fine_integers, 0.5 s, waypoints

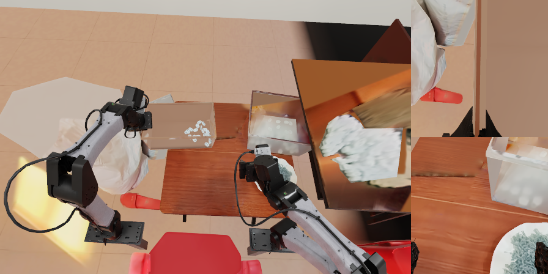R 256 -204 159, 77 13 -62, 17 -99 1, 93. L 397 234 158, 43 -8 -90, 9 -99 13, 3. Camera -119 -21 953, 51 1 -86, 5 -100 2
25598,-20426,15884,-27608,-2383,-13337,9315,39744,23398,15846,29528,1846,6564,270

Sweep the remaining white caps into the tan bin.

25602,-20424,15895,-27606,-2382,-13340,9397,45812,16740,15914,29461,3567,7762,0
